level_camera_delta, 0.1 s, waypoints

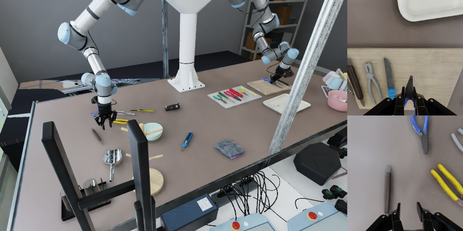R -408 739 965, -8 100 -6, 74 10 66, 43. L 872 726 1601, -12 94 31, -92 0 -38, 20. Camera 789, 0 56 83, 100 0 0

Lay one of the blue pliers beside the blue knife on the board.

R423510491500504499499 L500501501500499500480
